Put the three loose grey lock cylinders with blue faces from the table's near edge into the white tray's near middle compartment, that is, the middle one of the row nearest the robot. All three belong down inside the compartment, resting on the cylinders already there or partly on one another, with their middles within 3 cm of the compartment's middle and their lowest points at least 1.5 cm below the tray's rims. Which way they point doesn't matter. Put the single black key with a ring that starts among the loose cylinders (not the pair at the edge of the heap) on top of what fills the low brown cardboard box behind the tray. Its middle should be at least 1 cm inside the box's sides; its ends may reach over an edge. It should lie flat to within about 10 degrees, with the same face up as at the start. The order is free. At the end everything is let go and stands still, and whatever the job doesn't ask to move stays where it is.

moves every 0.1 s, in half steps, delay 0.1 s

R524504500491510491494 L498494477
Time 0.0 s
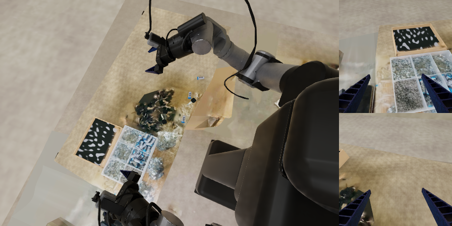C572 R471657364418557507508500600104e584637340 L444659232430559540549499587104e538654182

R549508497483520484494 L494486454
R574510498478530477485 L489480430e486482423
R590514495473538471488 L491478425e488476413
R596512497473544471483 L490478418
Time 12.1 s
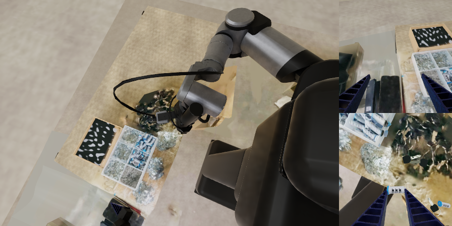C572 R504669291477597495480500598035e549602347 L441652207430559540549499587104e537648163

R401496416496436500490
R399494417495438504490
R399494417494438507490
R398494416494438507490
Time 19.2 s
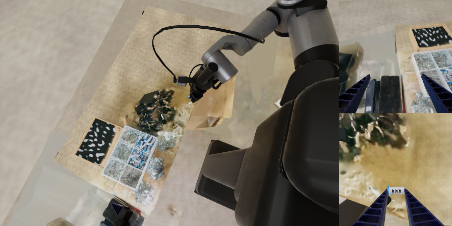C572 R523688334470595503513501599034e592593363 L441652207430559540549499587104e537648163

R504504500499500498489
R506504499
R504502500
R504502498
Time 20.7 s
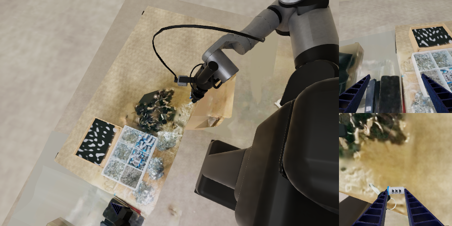C572 R526684334473596502514501599034e591591363 L441652207430559540549499587104e537648163

R463386473503468501490
R428414437504454503490
R405454403501448502490
R398480382498446501490
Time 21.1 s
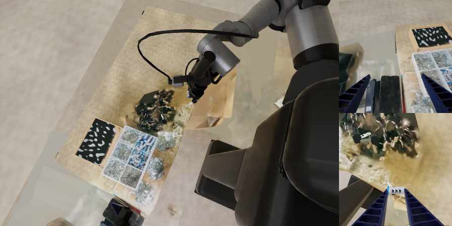C572 R518670324476597497488501599034e583589362 L441652207430559540549499587104e537648163

R399488389499448503490
R400492386499448503490e373552438
R400492388497448504490e381542426
R400492386495450504490
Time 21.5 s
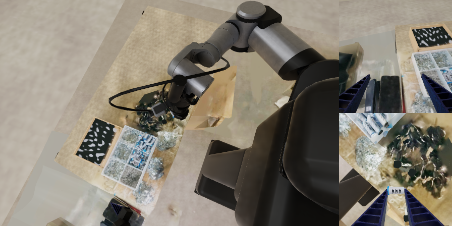C572 R499669300480597486450502587034e556601352 L441652207430559540549499587104e537648163

R401492390496450506490
R402494387496450506490
R400494388494450507490
R409506397494456510490
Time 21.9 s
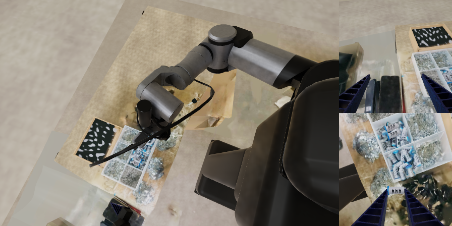C572 R480669276485596476420503560034e537604333 L441652207430559540549499587104e537648163

R417518409494462510490
R442528439496474506490
R458528462498486505490
R478516486499494503490
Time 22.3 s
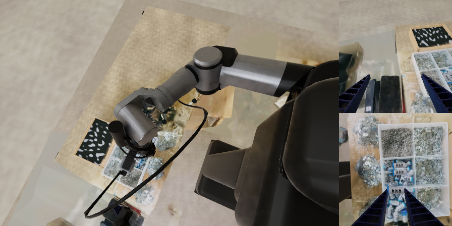C572 R467673259488594468407501538034e527604316 L441652207430559540549499587104e537648163

R488500494
R491494500
R492492497
R492492497
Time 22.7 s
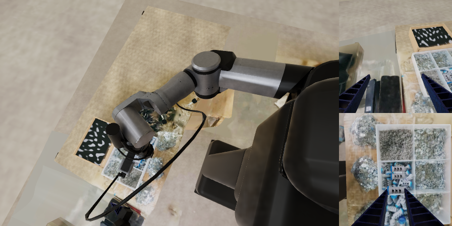C572 R465675258489594468407501536034e526605313 L441652207430559540549499587104e537648163

R495492498
R495494498
R496496500
hold
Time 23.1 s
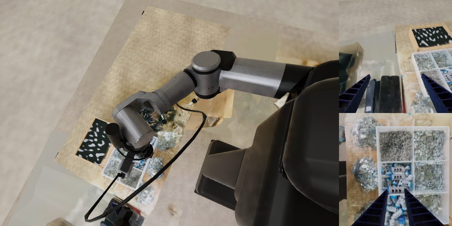C572 R465675258488594468407501536034e526605313 L441652207430559540549499587104e537648163

hold
hold
R500518500
R500536500
R505544502
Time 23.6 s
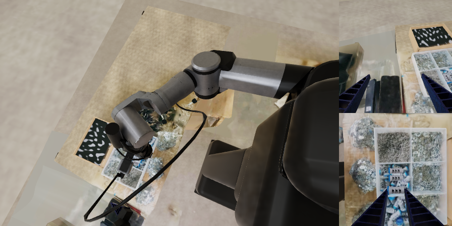C572 R464676258487594468407500536034e526605313 L441652207430559540549499587104e537648163

R504540503
R504528503
R505522502
R504514503502500499514
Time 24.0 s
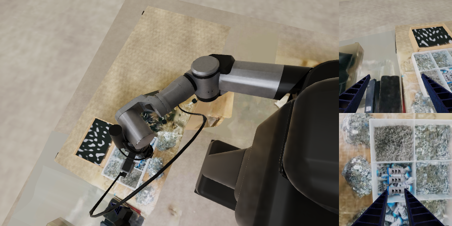C572 R464682258487594468407500536034e527608312 L441652207430559540549499587104e537648163

R505510502502498499509
R504506500499500498505
R504506500
R504506500
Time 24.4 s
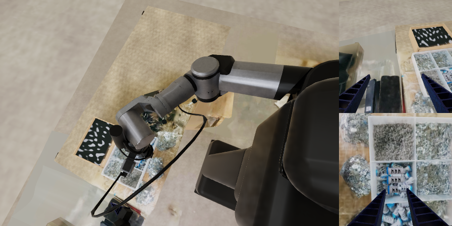C572 R464683258487594468407500536043e527608312 L441652207430559540549499587104e537648163

R504504500
R502504499
hold
hold
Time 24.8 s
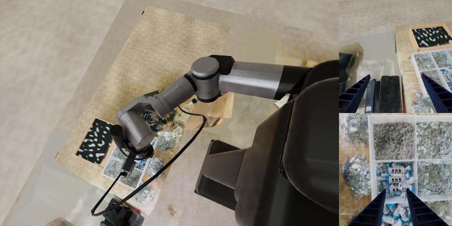C572 R464683258488594468407500536043e527608312 L441652207430559540549499587104e537648163

hold
hold
R500474500
R500448500
R514420520500506504500
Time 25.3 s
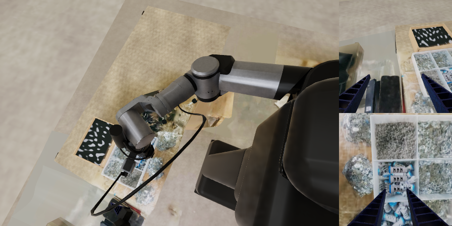C572 R465681258489594468407501536043e528608314 L441652207430559540549499587104e537648163

R535412541498512505500
R567444572495514504500
R588480589494518505500
R602500602494520505500
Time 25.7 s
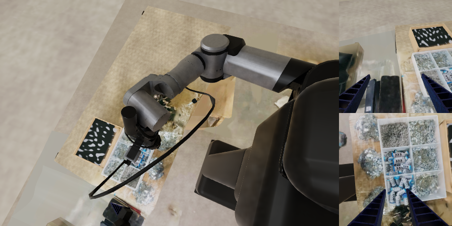C572 R474668270482593467411499546043e535604330 L441652207430559540549499587104e537648163

R599496597494518505500
R600498599494520505500
R597498598491520504500e647494581
R600500599491520504500e660478566
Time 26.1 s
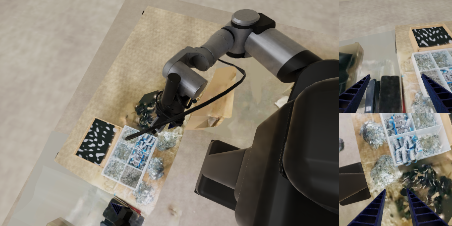C572 R494668291474591466419499559043e561603353 L441652207430559540549499587104e537648163

R598498600491522504500
R599500601491520504500
R598504604491520504500
R588528591492520502500
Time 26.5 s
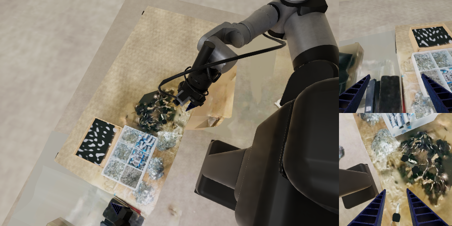C572 R514667312466587464429501570043e592592362 L441652207430559540549499587104e537648163

R575550579494520501500
R553554555496514500500
R535552537499510498500
R516528515
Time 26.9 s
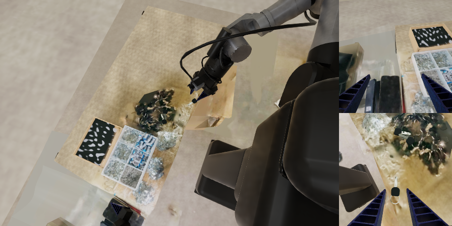C572 R527676326460584464437503578043e606576360 L441652207430559540549499587104e537648163

R507510506
hold
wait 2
R504520498500506500500
R506538495500512500500
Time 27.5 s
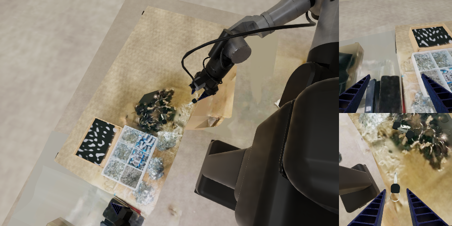C572 R528679327459584465439503579043e607577360 L441652207430559540549499587104e537648163

R511542490499510498500
R506536493
R503526496
R503520501
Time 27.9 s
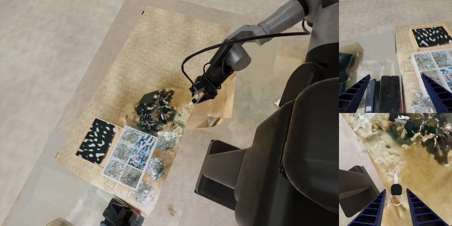C572 R529686326458584467443504582043e608583361 L441652207430559540549499587104e537648163

R501510502500502500467
R501506502500502500467
R500502500500500500480
R502502499499500498488
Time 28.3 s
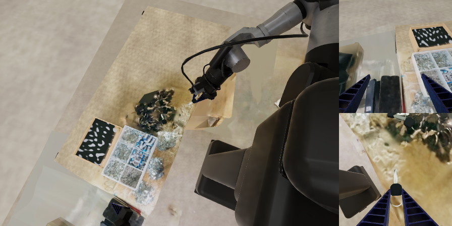C572 R529688326457584467444504583023e608585361 L441652207430559540549499587104e537648163

R502502499499500498488
R502502499500500500488
hold
hold
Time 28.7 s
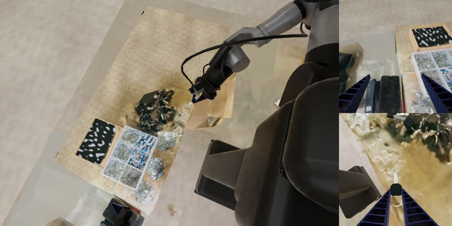C572 R529688326457584467444504583023e608585361 L441652207430559540549499587104e537648163

R502474499
R502448499
R480412494501502502490
R468394489503506501490
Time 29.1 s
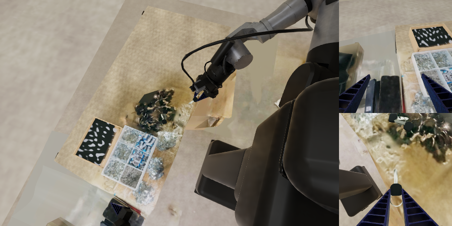C572 R530681326458585467445505583023e607580361 L441652207430559540549499587104e537648163

R418416468504508503490
R381452450504510503490
R355472441501510506490
R352482444503510505490
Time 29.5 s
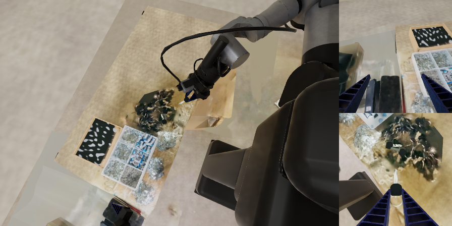C572 R514669319457586472452504588023e598588361 L441652207430559540549499587104e537648163

R357490441502512504490
R359490441502512504490
R363492443503512501490
R362494446503512501490
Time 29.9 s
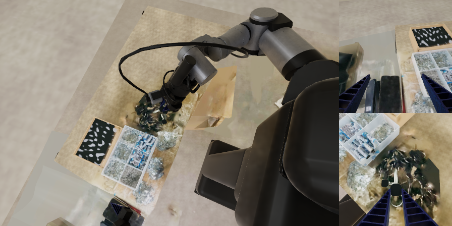C572 R485668307455586478460503592023e570609355 L441652207430559540549499587104e537648163

R362494446502514504490e375522418
R362494448501514502490e385510406
R364494447501514502490
R363494450503514501490
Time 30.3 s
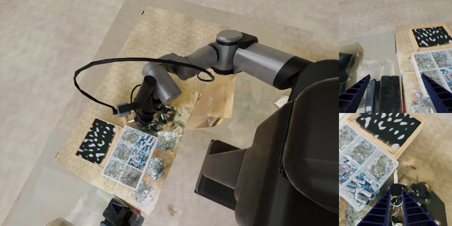C572 R458668295452586483469502595023e545612338 L441652207430559540549499587104e537648163

R374502453503514501490
R384504460502514504490
R417512475501510502490
R442516485501508502490
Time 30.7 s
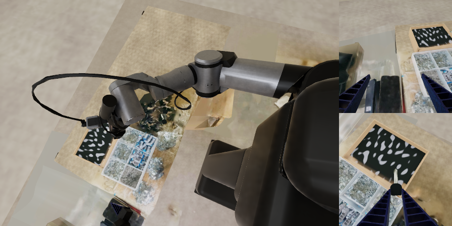C572 R432670284450586488477500597023e527607314 L441652207430559540549499587104e537648163

R471510498
R488498499
R495492503
R493492499
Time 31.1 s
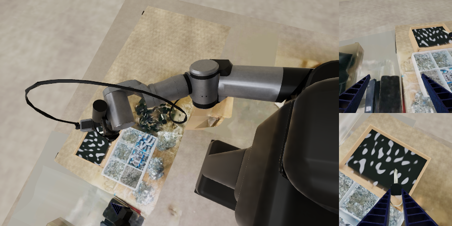C572 R429672284450586490479500598023e524604306 L441652207430559540549499587104e537648163

R493492499
R495492498
R496496497
hold
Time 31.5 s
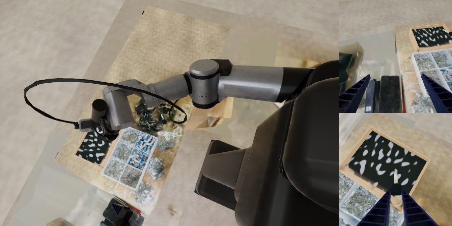C572 R428671284450586489479500598023e524604306 L441652207430559540549499587104e537648163

hold
hold
hold
R501516502
R504534503
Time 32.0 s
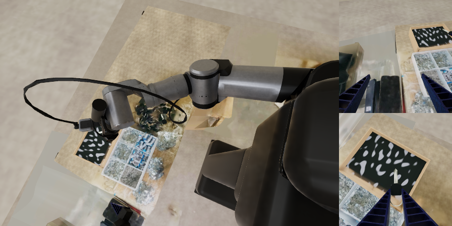C572 R428671284449585489479500598023e524604306 L441652207430559540549499587104e537648163

R507538506
R507530506
R503516505502500499514
R504512503501498497514
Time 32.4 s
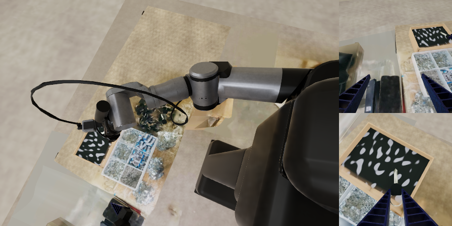C572 R428676284449585489479501598024e525606305 L441652207430559540549499587104e537648163

R502508504501500497510
hold
hold
hold
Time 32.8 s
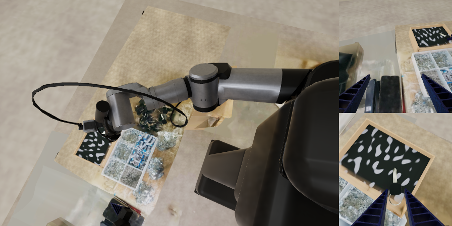C572 R429677285450586489479500598035e524605304 L441652207430559540549499587104e537648163

hold
R505474502
R510448502
R520424506501498502523
R533410504501498502523
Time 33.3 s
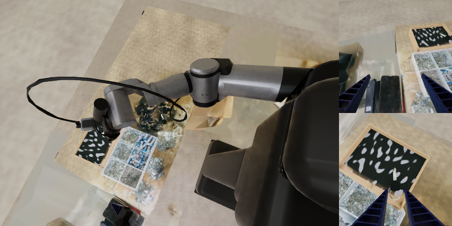C572 R430670285450586489480501598040e525604309 L441652207430559540549499587104e537648163

R531424505501498502525
R527444501500498500514
R516474501500498500507
R504490500
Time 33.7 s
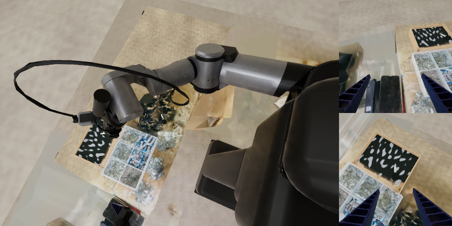C572 R436656286450586489479500598069e527602318 L441652207430559540549499587104e537648163

hold
R502504504
R502504504
R501504502
